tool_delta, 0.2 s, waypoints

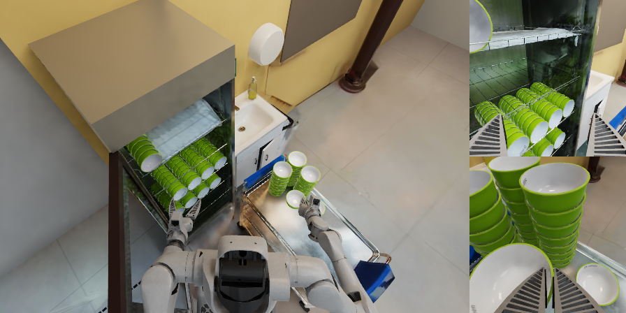R 396 1337 554, 8 71 70, 98 9 -20, 9. L -229 1124 464, 3 37 93, 100 0 -3, 119. Camera 1568, 0 84 54, 100 0 0

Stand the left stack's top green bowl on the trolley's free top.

R465511513498500502491
